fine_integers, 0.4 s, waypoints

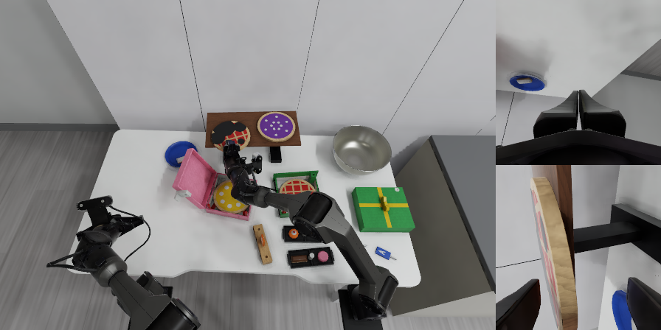R 477 92 140, 93 19 -33, -33 0 -94, 66. L 194 400 201, 62 18 -77, -28 96 0, 0. Camera -131 37 982, 54 -1 -84, -1 -100 0
47697,9157,14031,-15073,13180,-8601,6607,19403,40046,20061,-3408,24224,1305,0

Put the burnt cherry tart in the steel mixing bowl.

47899,7646,15111,-15059,13151,-8569,6504,19390,40049,20050,-3405,24228,1314,0
